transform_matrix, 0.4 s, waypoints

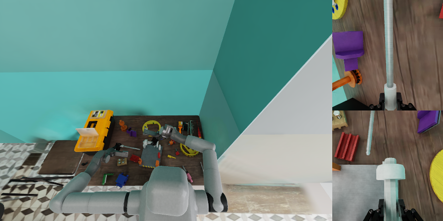R 456 140 127, 6 50 -86, 99 -13 0, 24. L 455 447 65, 65 -14 -74, -73 15 -67, 18. Camera -48 -1 1192, 64 1 -77, 0 -100 -1
right matrix: 0.111 0.992 0.061 0.456 0.857 -0.127 0.500 0.140 0.504 -0.003 -0.864 0.127; gripper: 0.024
left matrix: -0.201 -0.729 0.655 0.455 -0.980 0.147 -0.137 0.447 0.003 -0.669 -0.744 0.065; gripper: 0.018

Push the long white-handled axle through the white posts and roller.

right matrix: 0.111 0.992 0.061 0.457 0.857 -0.126 0.499 0.140 0.503 -0.003 -0.864 0.127; gripper: 0.000
left matrix: -0.160 -0.710 0.686 0.479 -0.987 0.114 -0.112 0.439 0.002 -0.695 -0.719 0.065; gripper: 0.000
